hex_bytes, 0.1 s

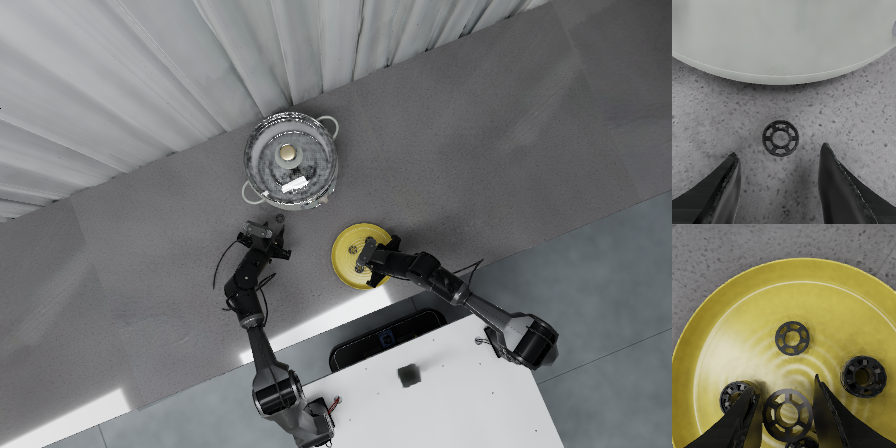R 86 1128 -15, -50 86 12, 49 17 85, 25. L -169 1144 61, 23 72 65, 94 0 -34, 38. Camera 1185, 0 100 7, 100 0 0

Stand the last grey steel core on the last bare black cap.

8008068027F78077FFFFF8008008008008008009BB
